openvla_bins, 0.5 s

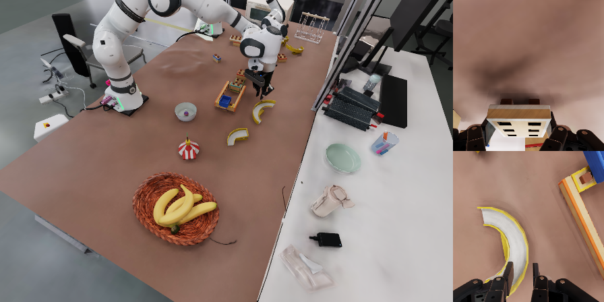R 188 -312 1158, -7 58 81, -69 -61 38, 28. L 216 -795 1624, -43 -8 90, -84 40 -37, 64. Camera 851, 7 -59 -81

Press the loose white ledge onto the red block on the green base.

119 87 145 147 131 118 227 124 125 91 110 126 133 69
